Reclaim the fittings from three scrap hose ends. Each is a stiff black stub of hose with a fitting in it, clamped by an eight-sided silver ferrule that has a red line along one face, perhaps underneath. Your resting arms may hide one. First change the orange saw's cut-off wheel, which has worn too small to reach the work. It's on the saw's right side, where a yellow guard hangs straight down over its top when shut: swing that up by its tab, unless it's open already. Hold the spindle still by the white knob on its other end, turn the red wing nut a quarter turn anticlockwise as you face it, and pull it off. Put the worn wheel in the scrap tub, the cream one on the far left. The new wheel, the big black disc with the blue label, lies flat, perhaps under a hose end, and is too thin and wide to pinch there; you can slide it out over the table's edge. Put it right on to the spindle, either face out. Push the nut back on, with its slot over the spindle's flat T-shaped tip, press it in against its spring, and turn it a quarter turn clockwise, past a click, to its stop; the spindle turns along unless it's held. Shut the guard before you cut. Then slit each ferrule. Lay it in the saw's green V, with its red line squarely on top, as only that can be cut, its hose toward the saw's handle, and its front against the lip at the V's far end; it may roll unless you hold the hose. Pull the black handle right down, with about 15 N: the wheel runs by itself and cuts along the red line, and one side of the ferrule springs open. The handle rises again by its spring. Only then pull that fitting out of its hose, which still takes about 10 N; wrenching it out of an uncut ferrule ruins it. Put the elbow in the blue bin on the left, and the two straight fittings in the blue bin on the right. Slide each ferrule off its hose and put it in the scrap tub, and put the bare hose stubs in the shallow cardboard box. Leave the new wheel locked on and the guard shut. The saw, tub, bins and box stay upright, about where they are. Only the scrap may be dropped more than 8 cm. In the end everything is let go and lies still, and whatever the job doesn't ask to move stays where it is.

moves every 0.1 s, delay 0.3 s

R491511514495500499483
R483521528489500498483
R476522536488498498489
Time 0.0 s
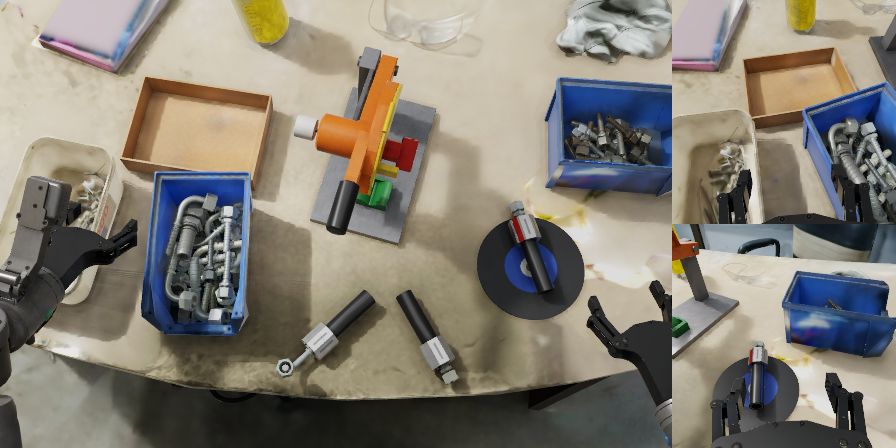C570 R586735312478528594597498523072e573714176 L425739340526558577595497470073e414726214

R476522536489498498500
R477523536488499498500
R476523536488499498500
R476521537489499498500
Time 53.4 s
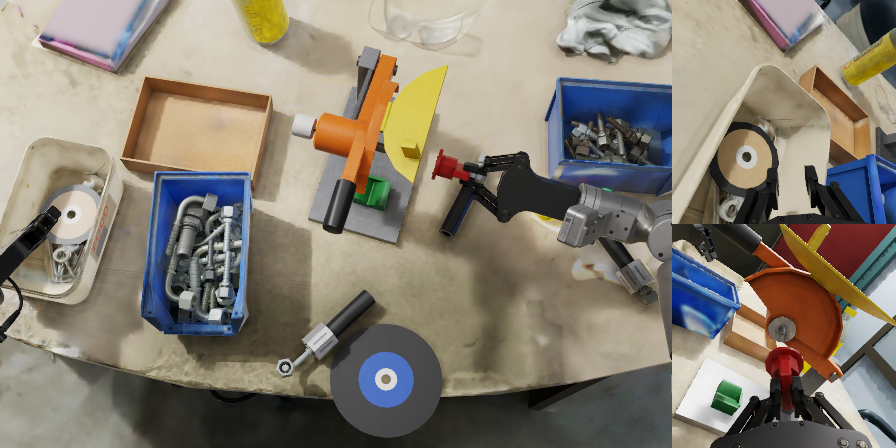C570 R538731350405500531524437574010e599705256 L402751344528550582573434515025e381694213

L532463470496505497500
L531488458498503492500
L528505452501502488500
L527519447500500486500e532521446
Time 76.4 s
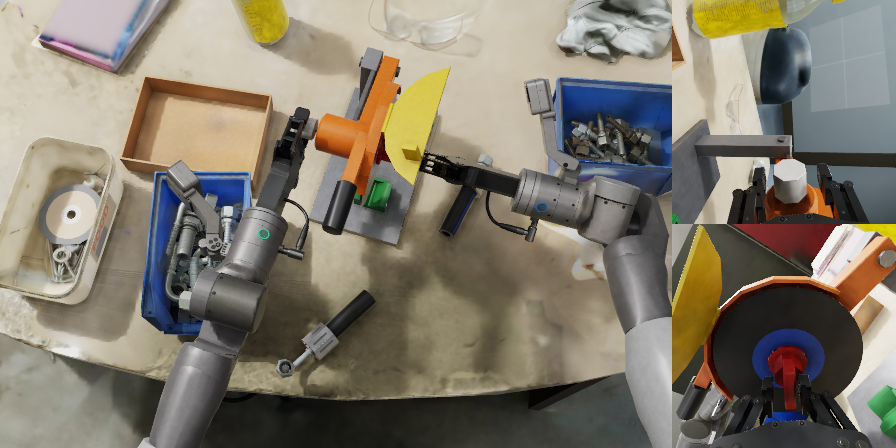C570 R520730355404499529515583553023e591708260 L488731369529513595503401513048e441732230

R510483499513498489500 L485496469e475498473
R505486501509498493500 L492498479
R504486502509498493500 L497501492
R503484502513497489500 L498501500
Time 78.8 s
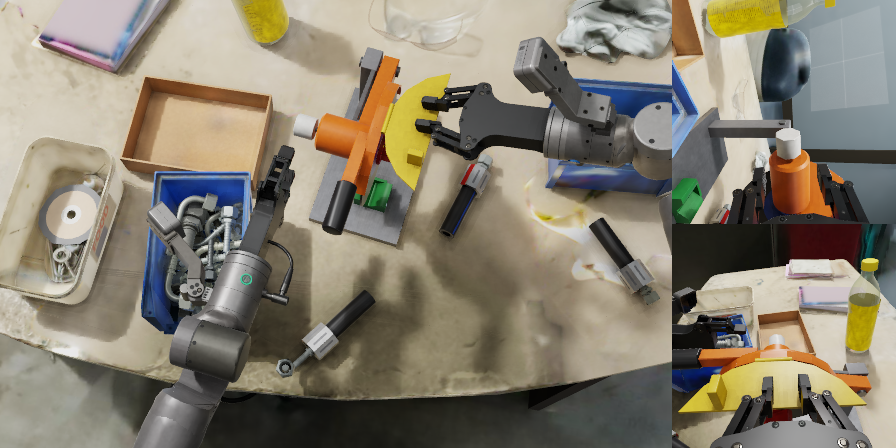C570 R523708358407525529529499596023e604693262 L484730355529513595503401513048e432732219

R494510504501501507500
R494507504501500506500
R495506504501500505500
R496505504501501504500
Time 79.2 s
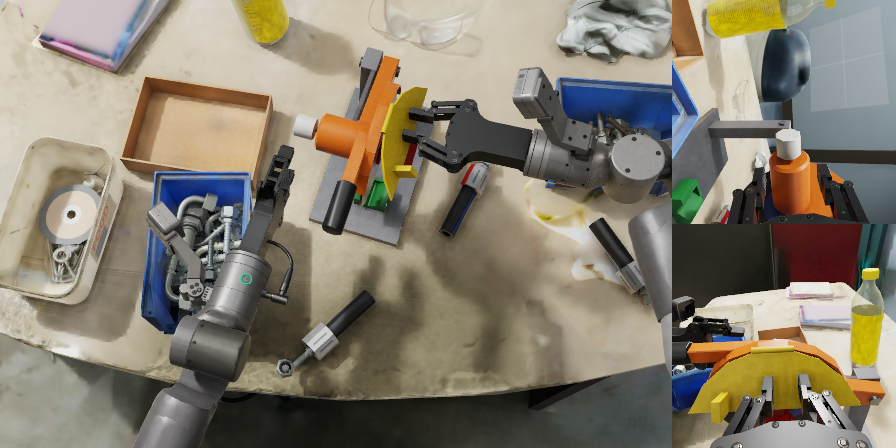C570 R519715359405511530530500595023e599700262 L484730355529513595504401513048e432732219

R499503502
R499502502501500502500 Le495499502
R498501503501500503500 Le495499502
R496501504501501503500 L502500499
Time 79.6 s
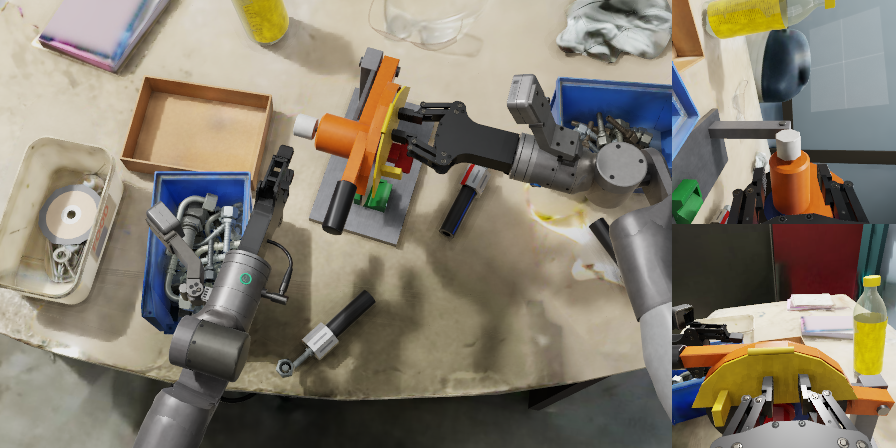C570 R516717360405504530530500595023e595702263 L484730355529513595504401513048e432732219

R498501503 L502500499
R498500502 L502500499
hold
hold
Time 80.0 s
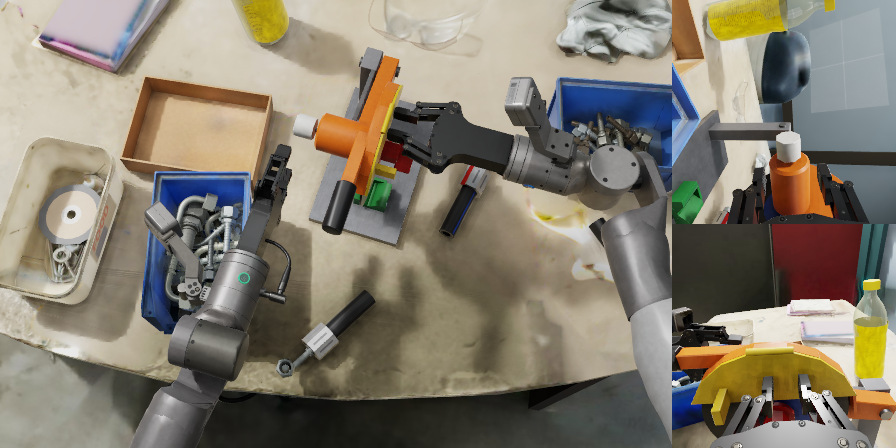C570 R515718361405501530530500595023e593703264 L483730355528513595504401513048e431732219

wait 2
R523496492 L496492478507501499500
R545492485 L492485456514502499500
R535504470507498490517 L489489443514502499500
R508517455514495479517 L488489443514502498500
R491523447517491475512 L488488444515501498500
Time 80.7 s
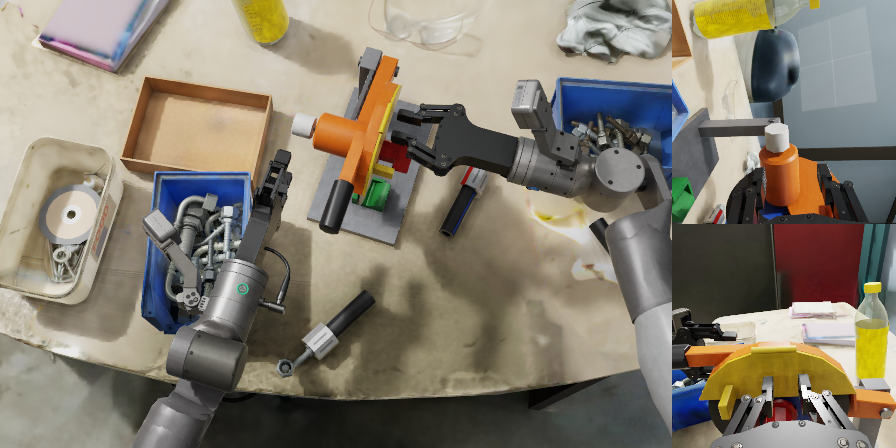C570 R519716359404500529529500596023e596703262 L483726350530505595503400505048e429731214

R490524448517490476500 L488489444514501499500e490476452
R485527453516486478500 L489489444514502499500e492475455
R481531456515483479500 L488489445514502498500
R477534463514481480500 L489489445514502499500
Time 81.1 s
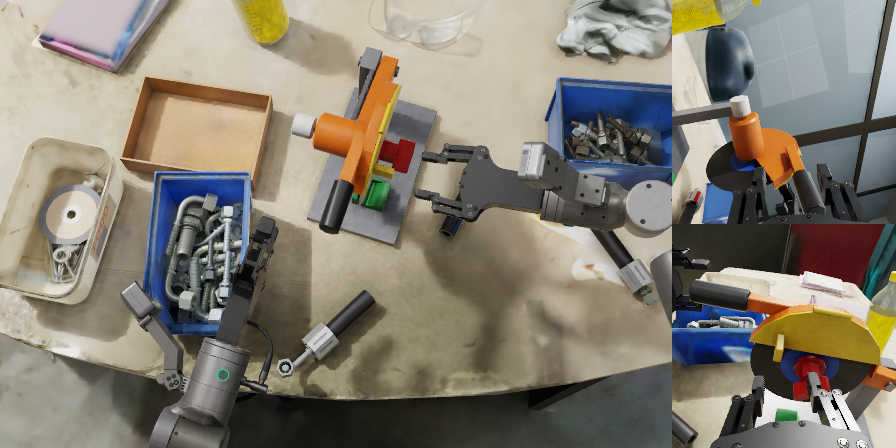C570 R523723343405521524519474595039e608699252 L479719327532482593500402481048e421723194

R475534467513480480500 L489488445514502499500
R471535471511480479500e485508515 L489488445514502499500
R469536474510481478500e481510519 L489490446515501499500
R467536477509483478500 L493497469508501500500e503488486
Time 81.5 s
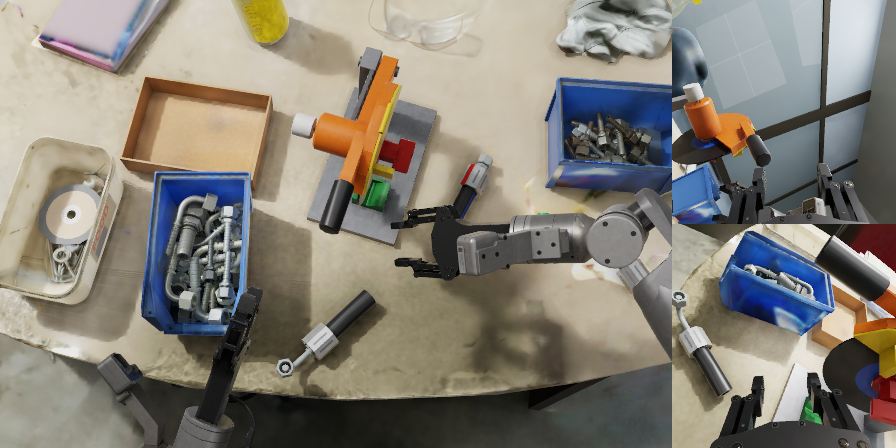C570 R516737326412546509485453587040e611697250 L476712304534460585496409459048e418713179

R467536477509483476500 L498503492e504496493
R479520486505490486500 L498501500
R491503495501496497500
R503500502
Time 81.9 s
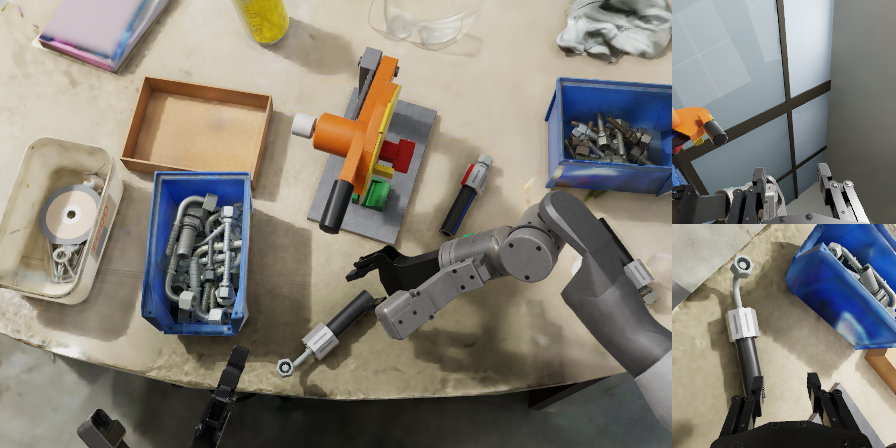C570 R504753315431572497448453571040e604700257 L473708288535447577494417445048e417706172

R503501502
R503501502
R502501501
R502501501
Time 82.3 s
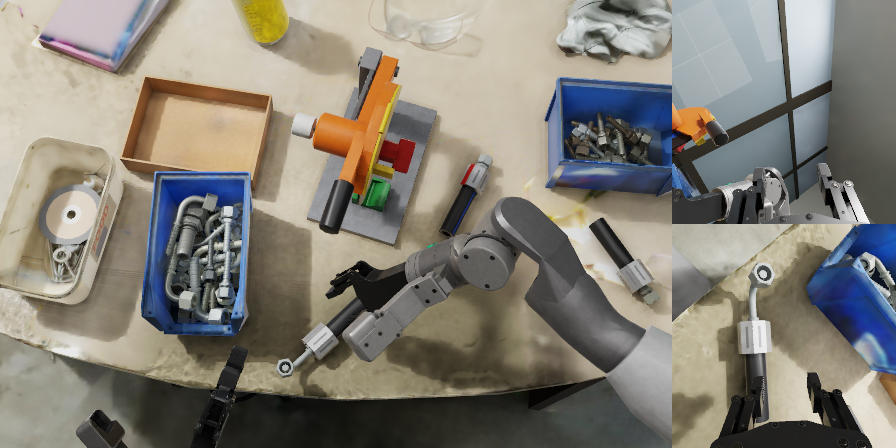C570 R500756312436577495440455566040e600700261 L473708288535447577495417445048e417706172

R502501501
R502501501
R502501501
R502501501
R502500501
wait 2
R500512497
R498522494
R498525491
R497520492500499500500
R498513495
R498511496
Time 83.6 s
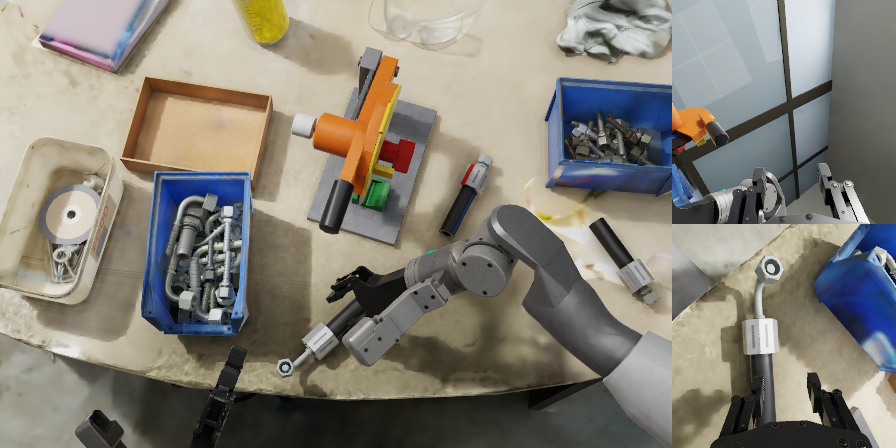C570 R500761311436577495440455566040e599702260 L473708288535447577495417445048e417706172

R498510497
R498510497
R498508497
R498508498
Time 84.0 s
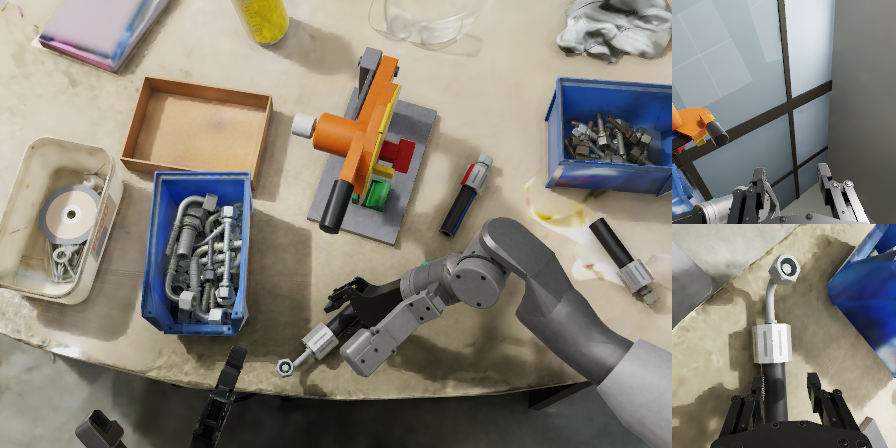C570 R499766309436577495440454565040e598703259 L473708288535447577495417445048e417706172

R498508498
R498508498
R499506498
R500503498500500500460
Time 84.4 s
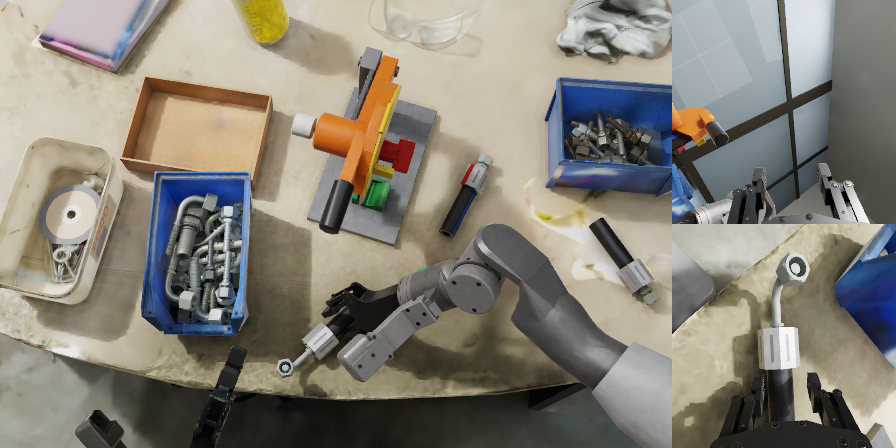C570 R498769309436577495440454565040e598704258 L473708288535447577495417445048e417706172

R500501499500500500460
R500501500500500500472
R500501500500500500476
R500501500500500500476
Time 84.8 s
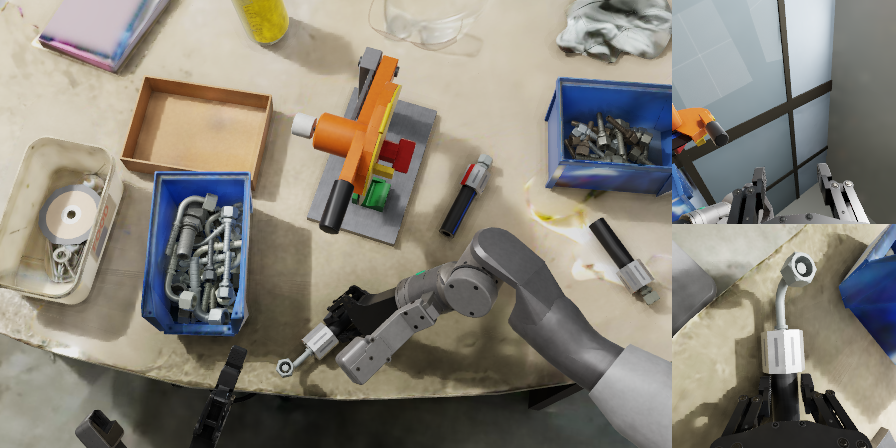C570 R498771308436577495440454565026e597705258 L473708288535447577495417445048e417706172

R500500500500500500476
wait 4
R501478501 L500502502
R503455502499500500490 L500503503
R502445502491505507490 L500503502
R503451499483509512490
R505464496478511514490
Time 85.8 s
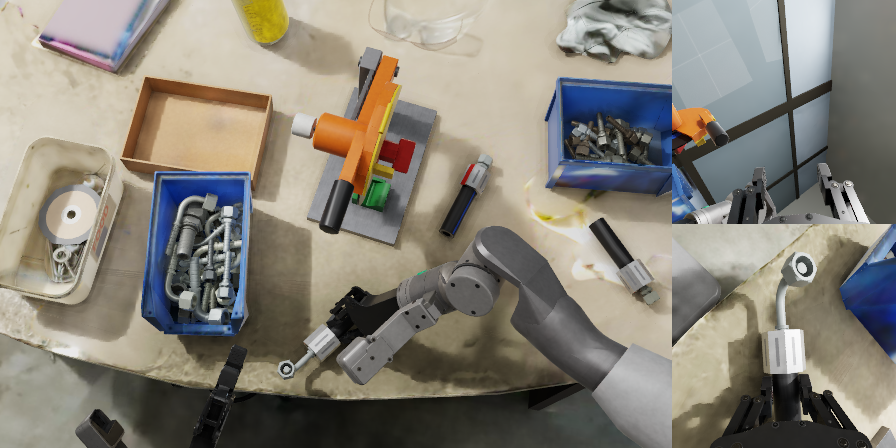C570 R499766307437577493439456566024e598704258 L473709288535447577495417445048e417706172

R505470496477512514490
R505474495476513514490
R503473495475512514490e510496491
R500472496475511514490e508495494
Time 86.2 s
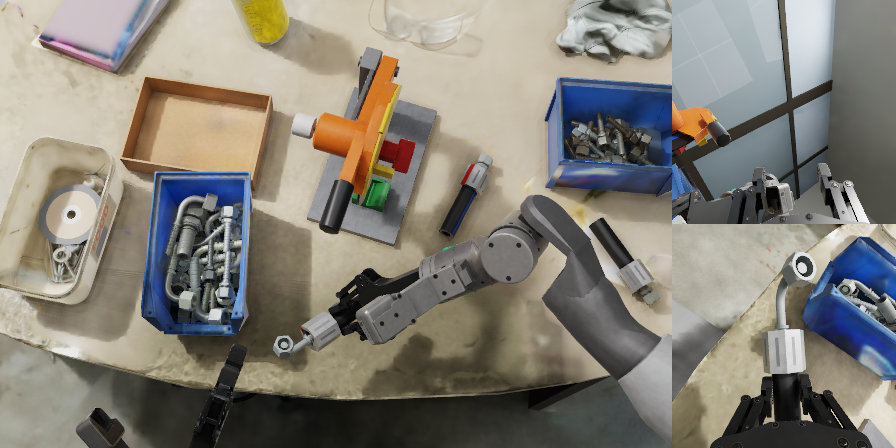C570 R499748305424563483455467583024e602701257 L473709288535447577495417445048e417707172

R498471498475511513490
R492467499475510513490
R489465500474509514490
R484463501474508514490
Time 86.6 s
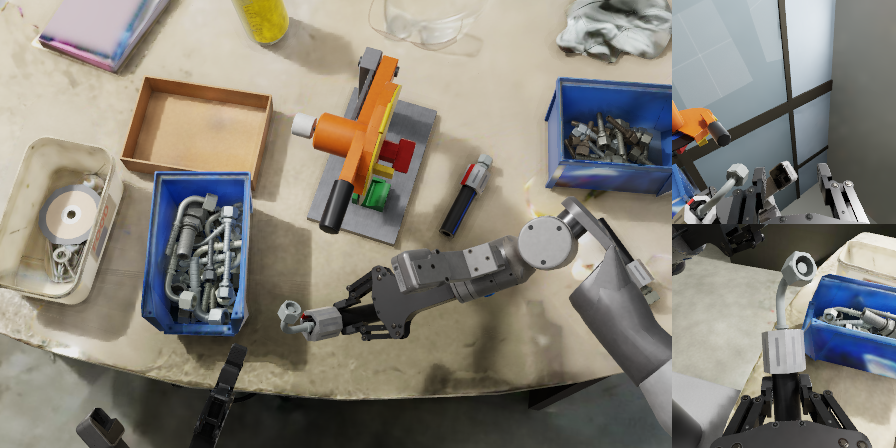C570 R499735303410538478474494596024e605701254 L472709288535447577495417445048e417707172

R482463502474508514490
R481460501475508514490
R481460501474508514490e495511489
R480464500474507515490
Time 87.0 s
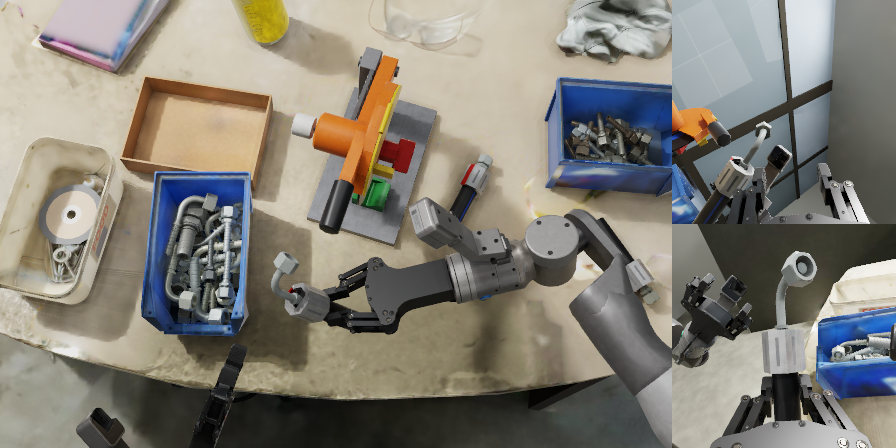C570 R494721304403512481485529595024e604704251 L473709288535447577495417445048e417707172

R479468498475507515490
R476475498475507516490
R474479497475507517490
R472485497475507518490
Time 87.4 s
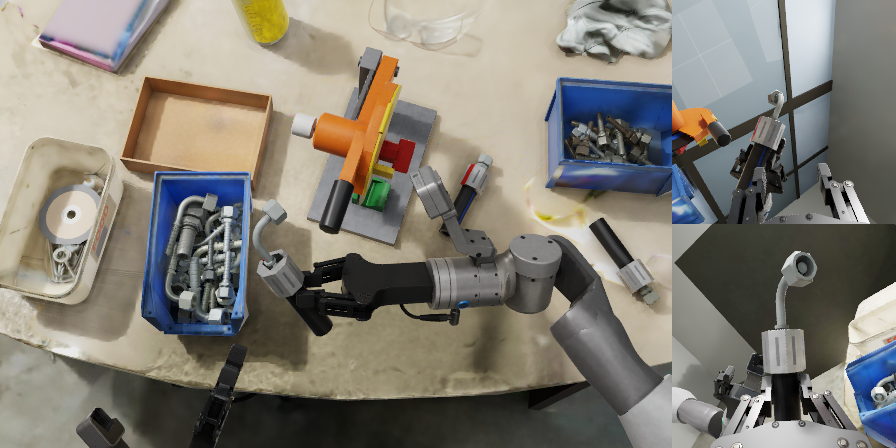C570 R486706305401488494487560579024e600710246 L473709288535447577495417445048e417707172

R472487497476506518490
R483492497486504511490
R494495497496501504490e489508490
R500497500e495503496
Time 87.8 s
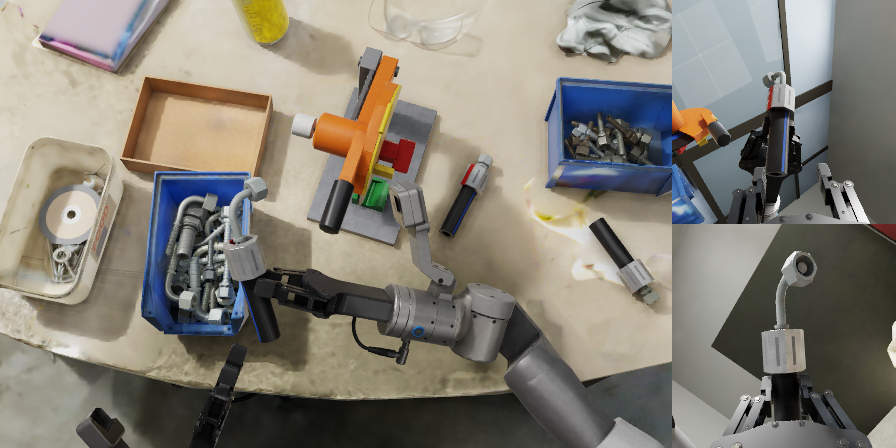C570 R476699305407467513478581554024e592719237 L473709288535447577495417445048e417707172

R500497500
hold
hold
R501498500
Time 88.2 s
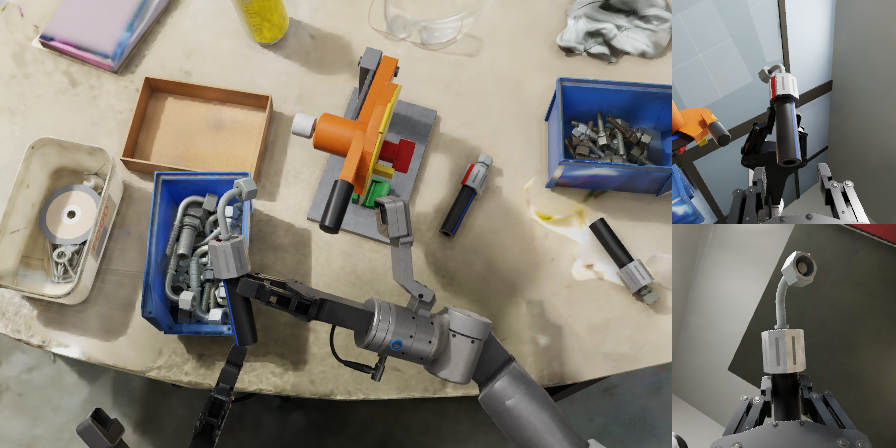C570 R473698305409462518474584548024e587723233 L473709288535447577495417445048e417707172

R501498500
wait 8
L503495507500499499500
L505491513
L506488514
L504492507
L504493506
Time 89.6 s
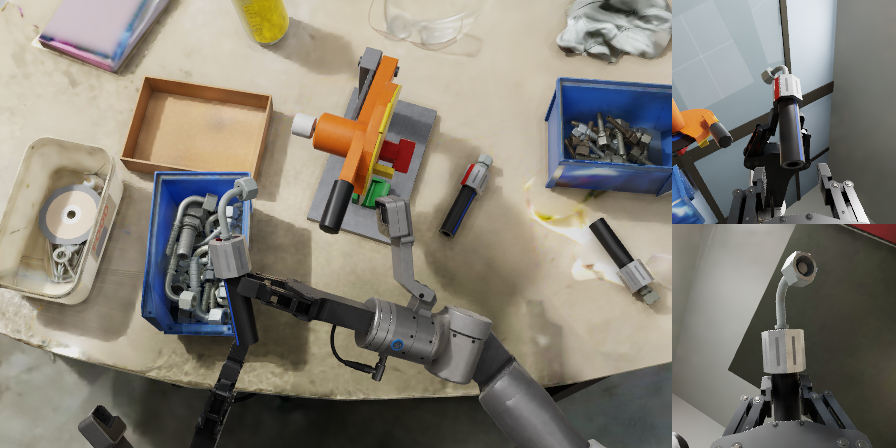C570 R473697305409462518474584548024e587723233 L473709290534447578495416446048e418708173

L504494507
L504493506
L503495505
L503495505500500499500
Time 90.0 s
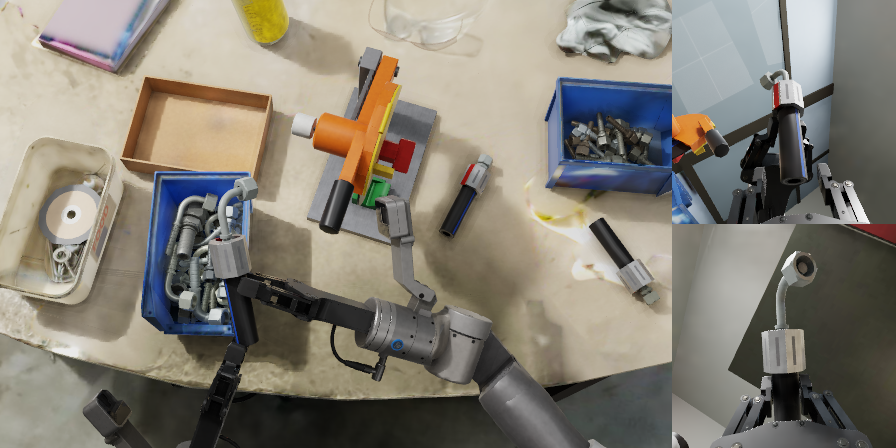C570 R473697305409462518474584548024e587723233 L474706294534447578495416445048e419710175

L503495506
L503495506
L502496503
L501497501500500500460
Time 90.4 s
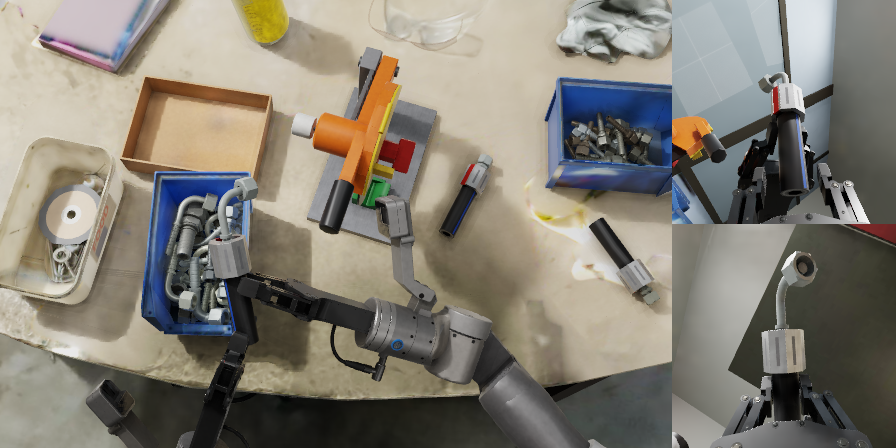C570 R473697305409462518474584548024e587723233 L475704296533447578494416445048e420712176

L501499500500499500460
L501499500500500500465
L501500500500500500476
L500500500500500501476
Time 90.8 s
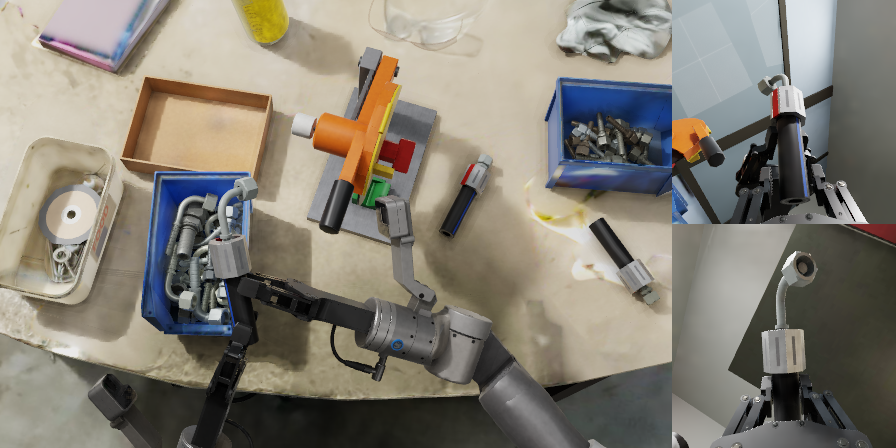C570 R473697305409462518474584548024e587723233 L476703297533447578494417445031e420712176

L500500500500500501476
R499500500500500500517
R499500500500500500517
R499500500500500500515
hold
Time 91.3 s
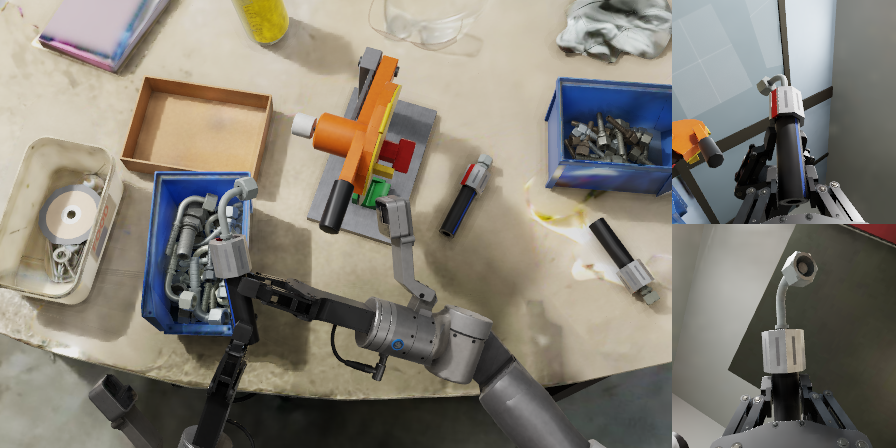C570 R473697305409462518474584548024e587723233 L476703297533447578494417445025e421713176

hold
hold
hold
hold
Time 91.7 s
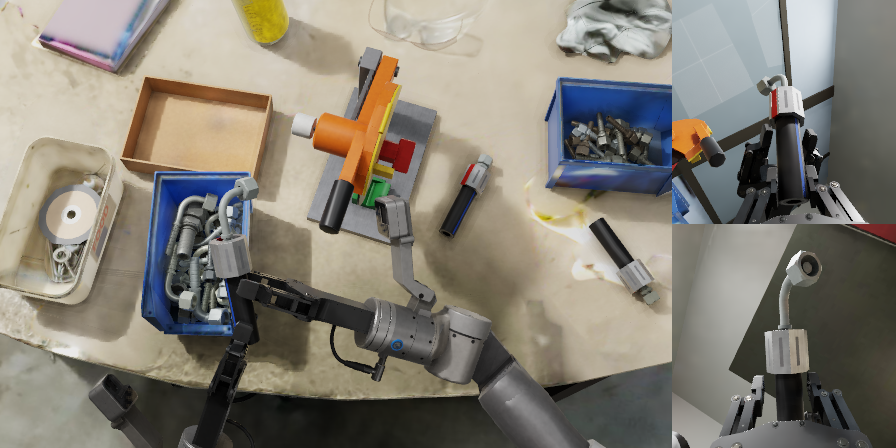C570 R473697304409462518474584548039e588723232 L476703298533447578495416445025e420712176

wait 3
R522510495
R544519490
R537511501507501488460 L496509507501501513490
R518496512515501477460 L491518514502502526490
R511482516521501474473 L487521519502502531490
R511484515521501474492 L487521519502502531490
R510489514520501474500e515481522 L489519519503502531490
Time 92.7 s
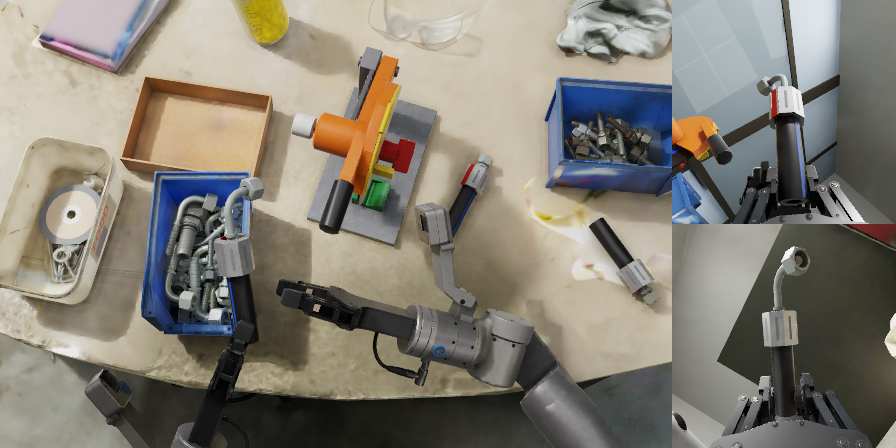C570 R484702304406471516484583553017e597718231 L475706299540451577504417445025e417711178

R509492513519501473500e511482521 L490519519503502531490
R509495515519502474500 L494518518502502531490e479492516
R510497518520502474500 L497518518502502531490e482493516
R511505525521502474500 L501515518503502530490
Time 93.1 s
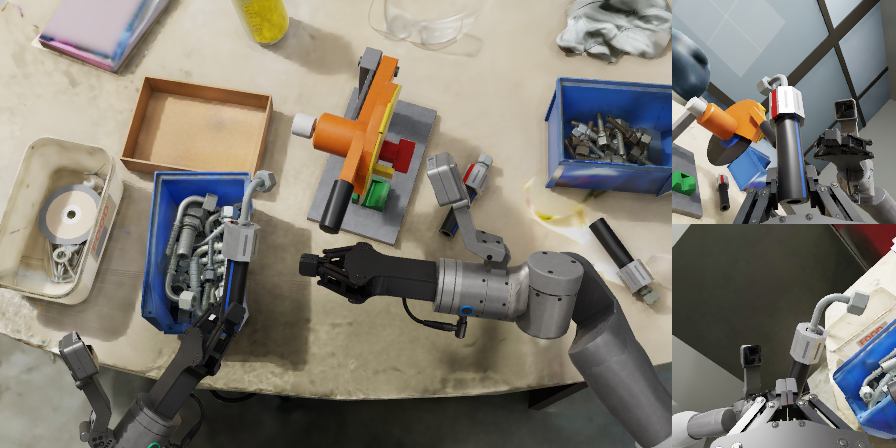C570 R488699311401505514514565575000e604709241 L471715306560473575539427443025e403707184

R513508532522502475500 L503515518502502530490
R515512539521502476500 L504515517502502530490
R517514543521502476500 L505515516502503530490
R510508526512501486500 L508516516502503530490
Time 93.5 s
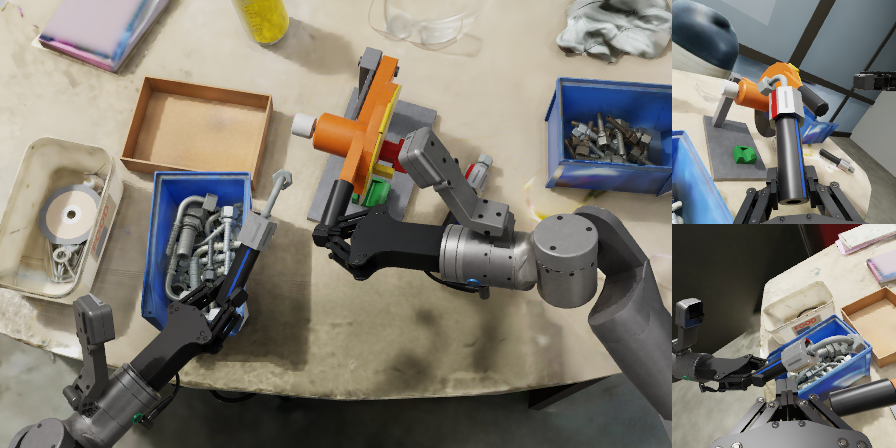C570 R492701320409535524535531588000e607701250 L470724313568503573565452441025e395704192

R503501507503500496500 L509517516503502530490
L518522513505499529490
L525527510508497529490
L536532504509497527490
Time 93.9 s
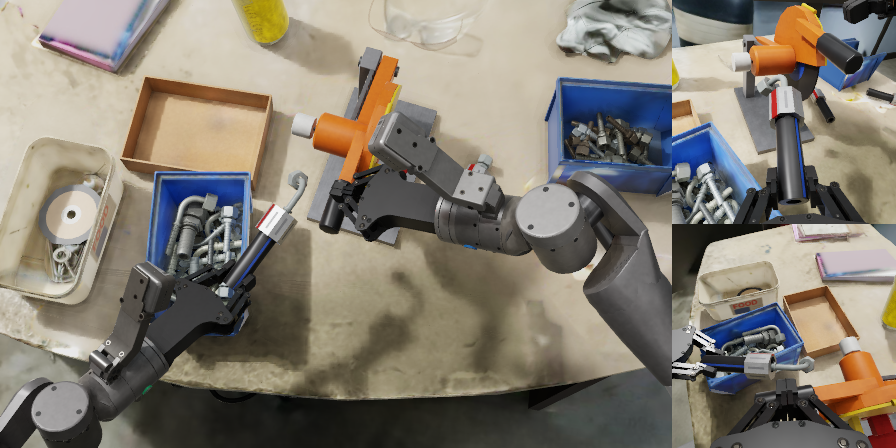C570 R497705333420549536541500591000e607694258 L472733319562533571578485439025e389703204

L540535502509496526490
L544535505510494525490
L546532509512494525490
L549525517516494522490
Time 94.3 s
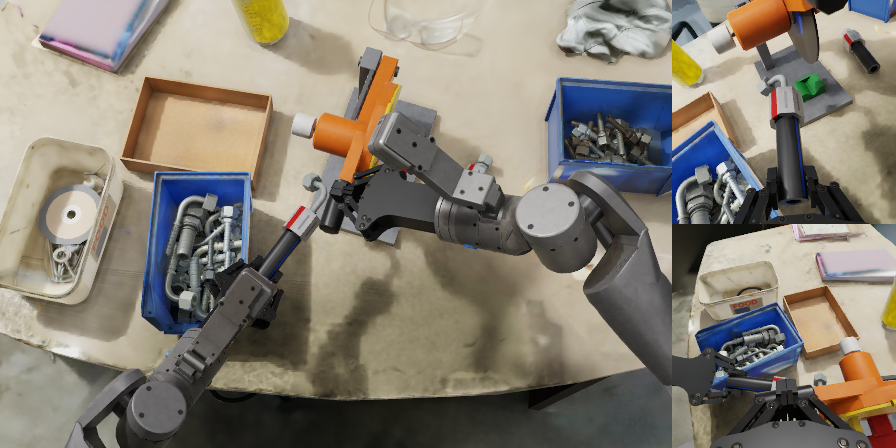C570 R497705333421549536541500591000e607694258 L479746324539548579578527444025e397714217

L550520523520493521490
L532512515512496512490
L515506503502500503490
hold
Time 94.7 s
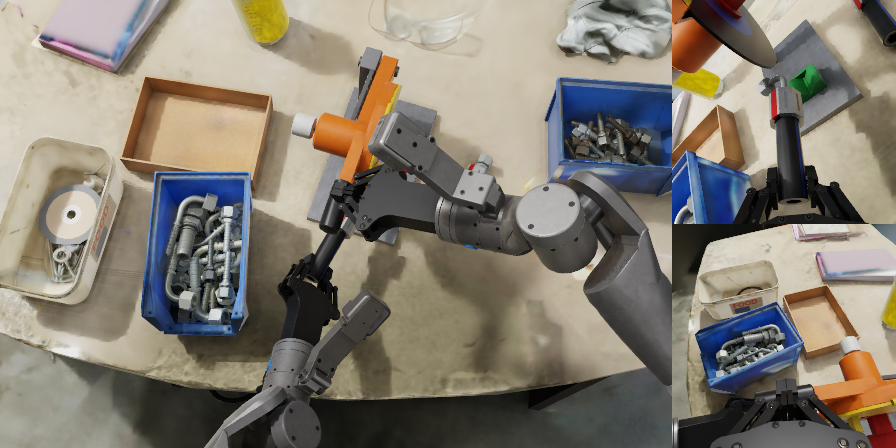C570 R497705333421549535541500591000e607694258 L495757330513540591568564463025e419728227

hold
hold
hold
hold
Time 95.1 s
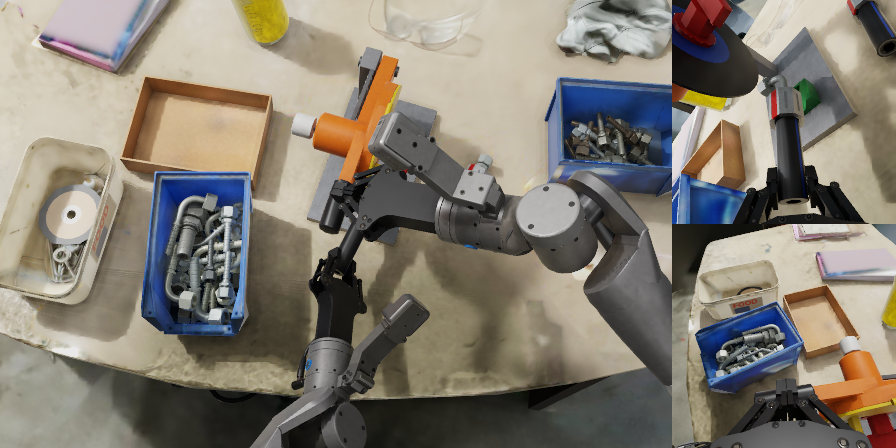C570 R497705333421549535541500591000e607694258 L501759332509535593564570467025e430731230

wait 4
L505503510500495499490
L509506519500491499490
L511507520500491499490
L508506517500492499490
L506505512500494499490
L504506509500497499490
L502508506
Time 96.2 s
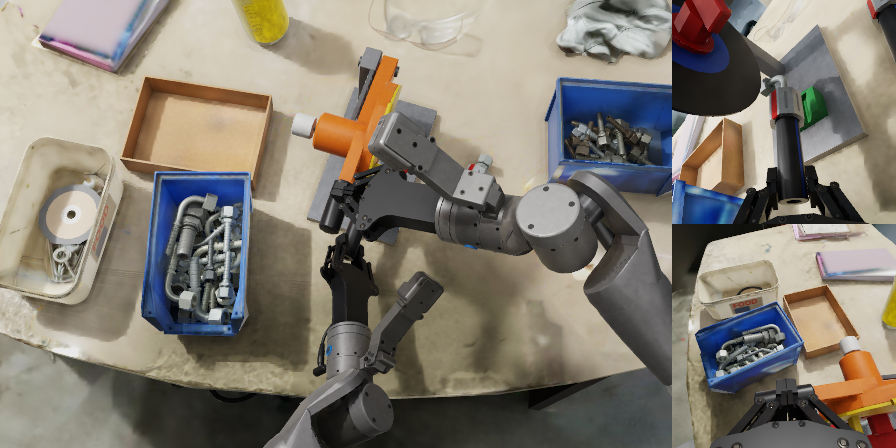C570 R497705333421549535541500591000e607694258 L504761339500535594567569475025e439732232

L501508505
L501507504e501498509
L501506503e500498510
L502505503
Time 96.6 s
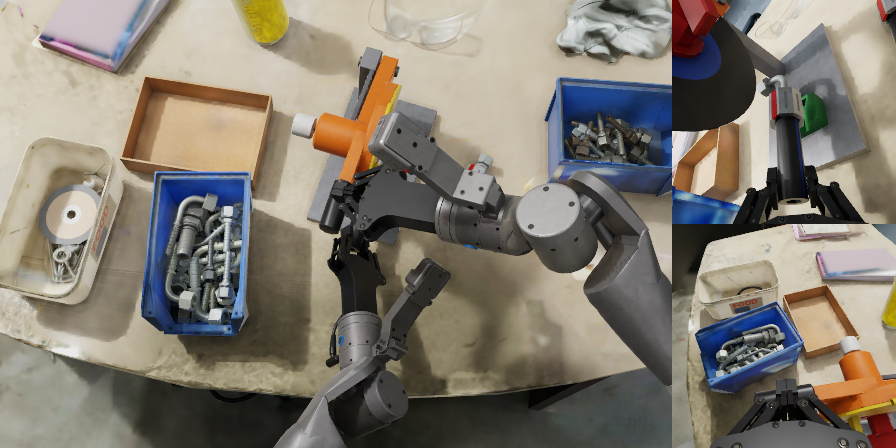C570 R497705333421549535541500591000e607694258 L505763342496535594569569477025e445732234

L502507502
L501505501
L501502500
L500502500
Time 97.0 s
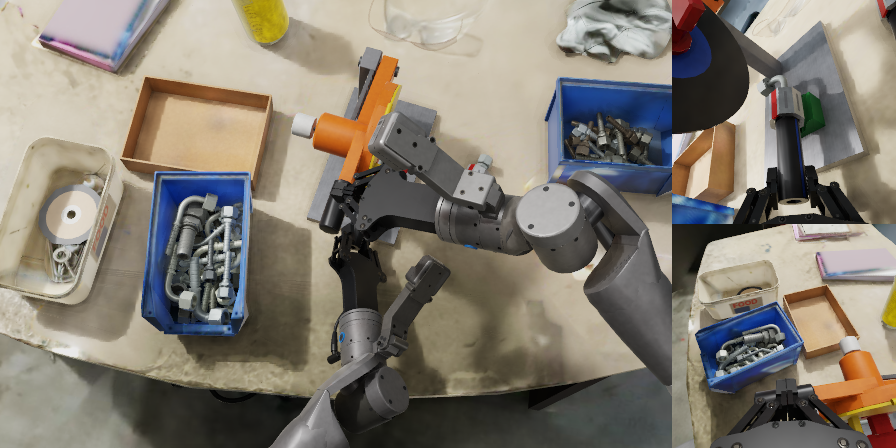C570 R497705333421549535541500591000e607694258 L506765344496534594569568478025e445731237

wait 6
R498513495
R496526490
R494535486
R495535487
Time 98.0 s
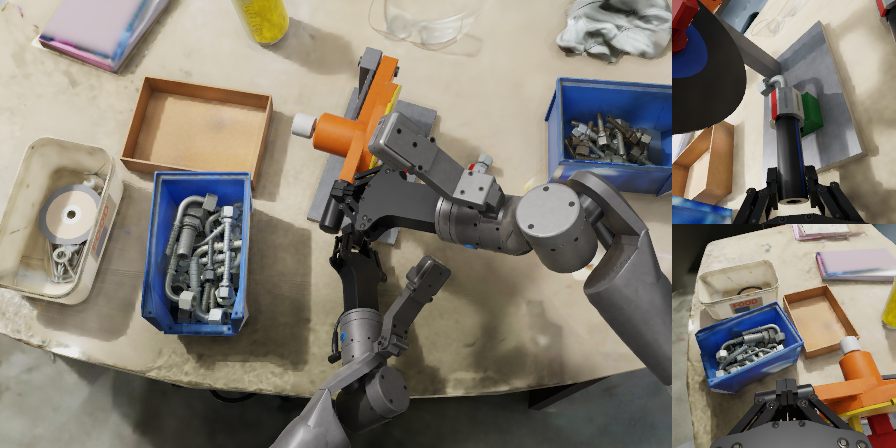C570 R497706333421549536541500591000e607694258 L506766344496534594569569478025e445731237

R496541488
R497541489
R499530493
R499524496
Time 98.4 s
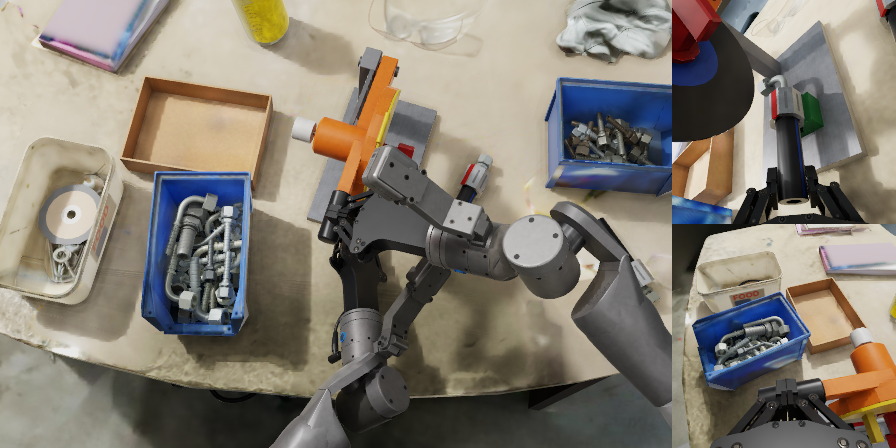C570 R495716330420548537541499591000e608697254 L506766344496534594569569478025e445731237

R499523498
R500518498e496508495
R501517498e496508495
R500517499
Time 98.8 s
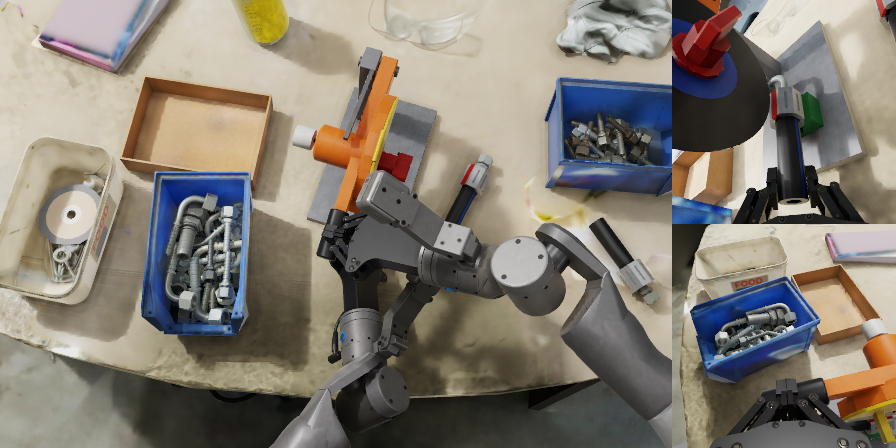C570 R494726328420548536541499591000e608700251 L506766344496534594569569478025e445731237

R501519499
R503517499
R505518499498501498500
R505521499497501497500
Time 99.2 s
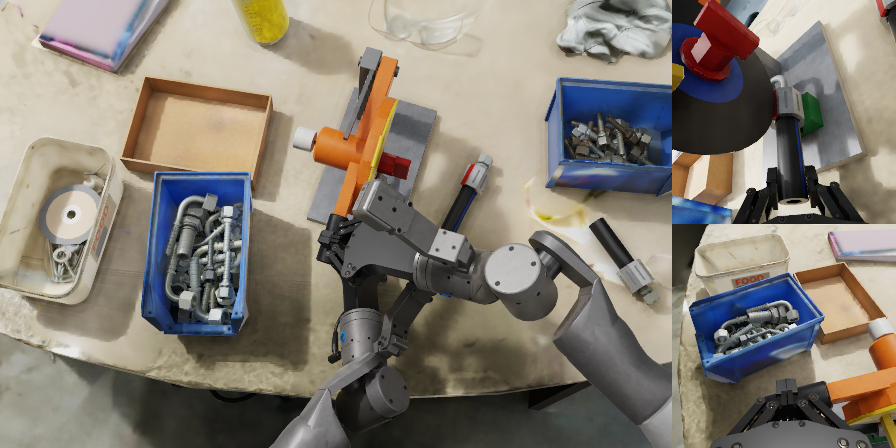C570 R493729327419547536540499592000e606702250 L506766344496534594569569478025e445731237

R505523499497502497500
R506524499497502497500
R506524499497501497500
R506521500497501497500
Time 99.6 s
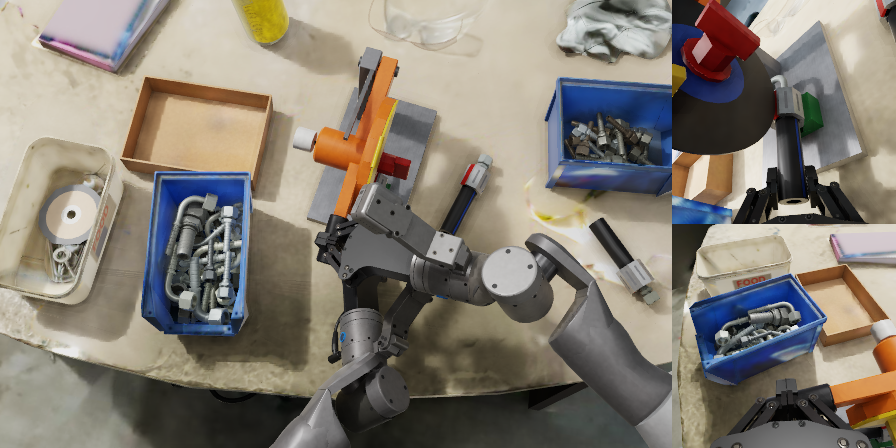C570 R492730327419546536540499592000e606703250 L506766344496534594569569478025e445731237

R508519500497502496500
R509519500497502496500
R509518500497502496500
R509518500497502496500
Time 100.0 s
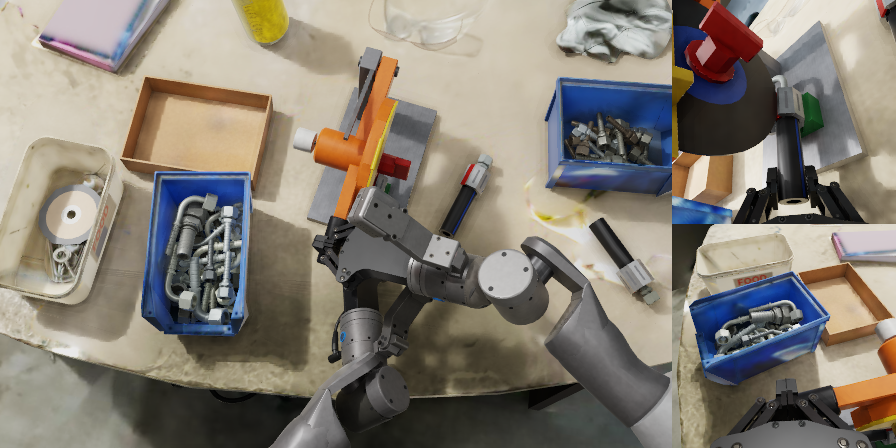C570 R491732327418545535539500592000e605704250 L506766344496534594569569478025e445731237

R509518500497502496500
R509518500497502496500
R509518500497502496500
R509518500497502496500
R509518500497502496500
R509518500497502496500
R509518500497502496500
R509518500497502496500
R509518500497502496500
R509518500497502496500
R510502500497502496500
R512486501497502496500
R511470504
R507460506
R505458508
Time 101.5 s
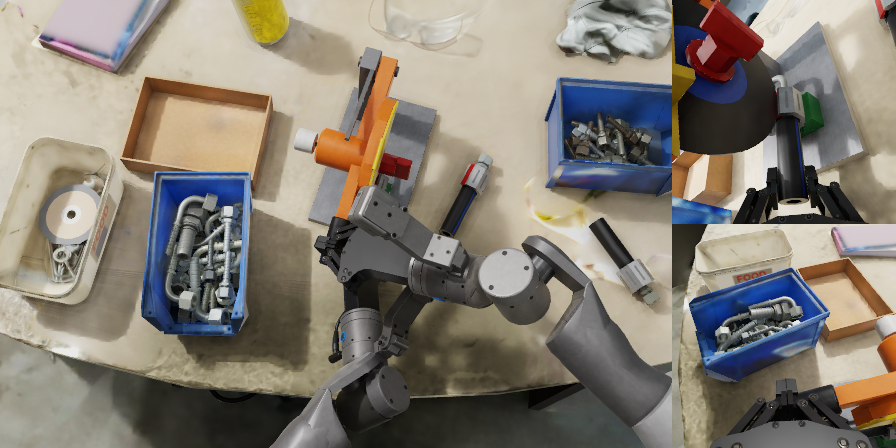C570 R492731326420548535540501592000e606703250 L506766344496534594569568478025e445731237

R504457510
R503457513
R503456514e494493516
R502473510e495498510
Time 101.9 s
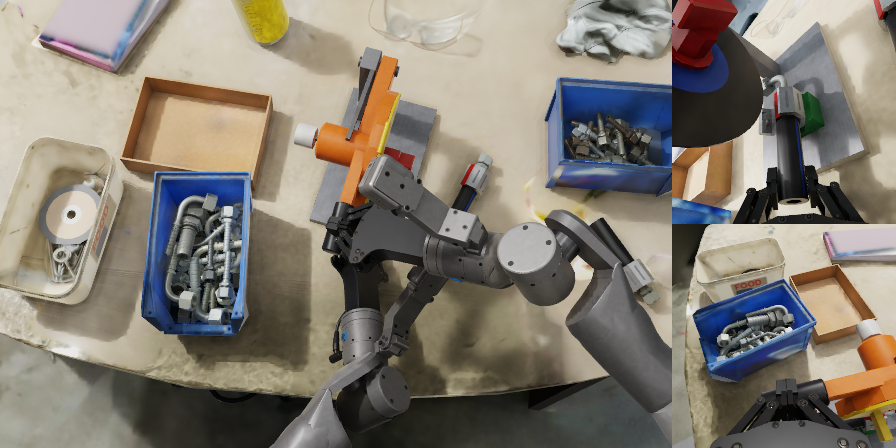C570 R496718329421551535541501591000e607699253 L506766344496534594569568478025e445731237

R500488505
hold
hold
hold
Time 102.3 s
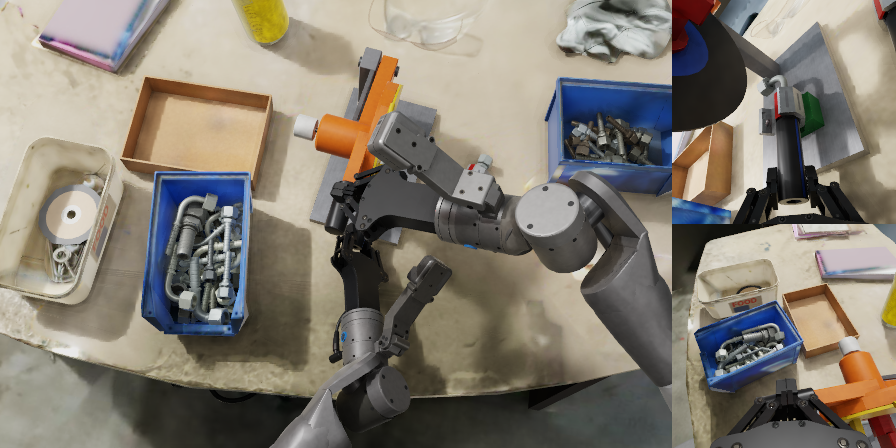C570 R497705333421550536541500591000e606696258 L506766344496534594569568478025e445731237

hold
hold
hold
hold
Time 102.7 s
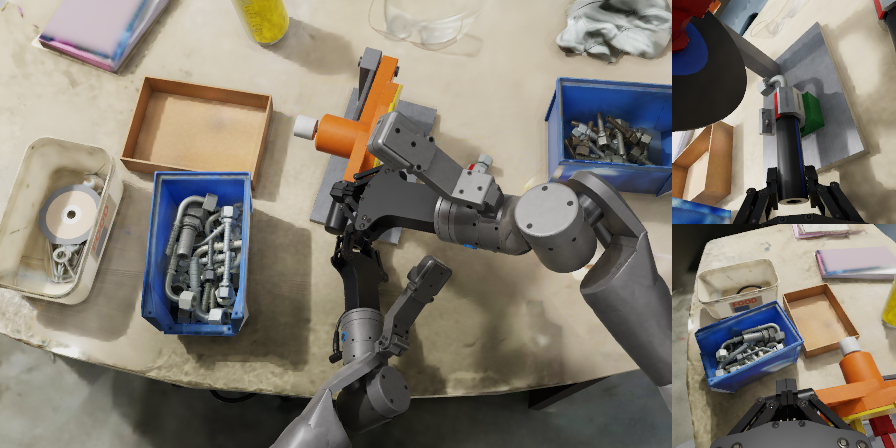C570 R497705333421550536541501591000e607696256 L506766344496534594569568478025e445731237

R518499486494501507532 L498493498501500500490
R537497472488501514532 L497486496502501499490
R549499468486503515525 L491485483503507499490
R549501467485503514507 L488486472503514498490
R548503466484503515500 L485488465503517498490
R548505467484503516500 L486486465503517497490
R547515467484505519500 L498491456500521495490
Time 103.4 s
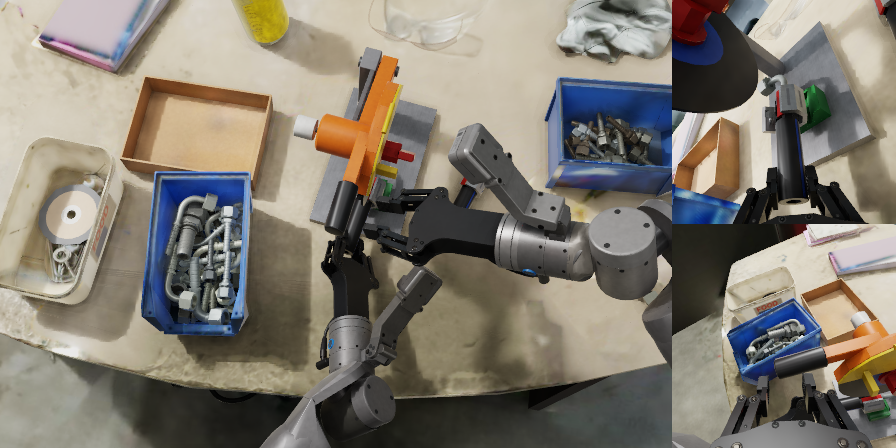C570 R511703323413539529540523588031e616693242 L503764339502533594568569474025e436731234

R546525470484507521500e512467454 L509496448497526493490
R541539472482509523500e502490462 L512494445497529492490
R536543476483511525500 L510491448499529492490
R518546485483512525500 L502474466508527495490
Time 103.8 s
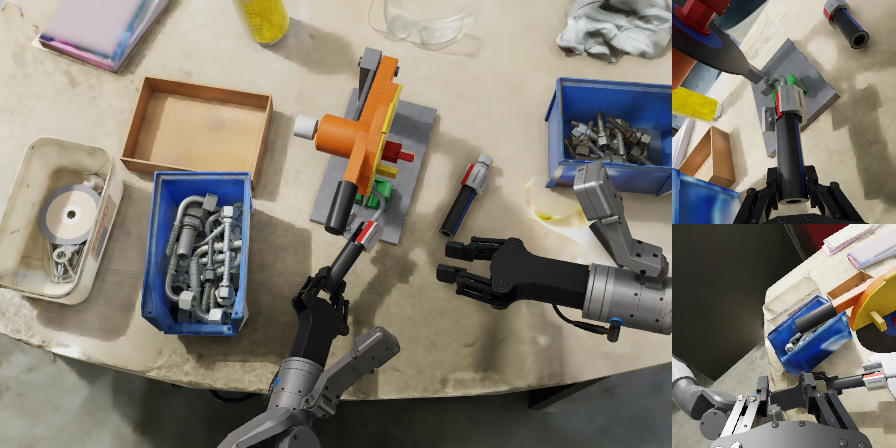C570 R529703310406520527533551579031e626682221 L499762323529533590561566456025e411724229

R501545495483514525500 L495459483516525496490
R479541505485514524500 L492449498523520498490
R467539512486515523500 L492450502525516500490
R476521509492509514500 L498456500527511504490
